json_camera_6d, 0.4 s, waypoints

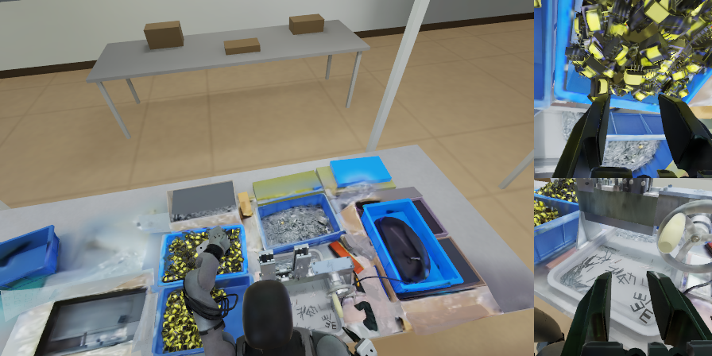R 241 503 833, -60 -42 69, 79 -47 40, 29. L -165 279 1015, 0 50 87, -43 -78 45, 40. Camera 1100, -3 -67 -74
{"right": {"position": [0.241, 0.503, 0.833], "rotation": [-0.158, -0.776, -0.611, 0.787, -0.472, 0.396], "gripper": 0.029}, "left": {"position": [-0.165, 0.279, 1.015], "rotation": [-0.901, 0.378, -0.212, -0.433, -0.781, 0.450], "gripper": 0.040}}

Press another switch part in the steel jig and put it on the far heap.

{"right": {"position": [0.241, 0.503, 0.833], "rotation": [-0.157, -0.778, -0.608, 0.790, -0.468, 0.395], "gripper": 0.030}, "left": {"position": [-0.182, 0.295, 0.975], "rotation": [-0.702, 0.621, -0.350, -0.712, -0.612, 0.343], "gripper": 0.060}}
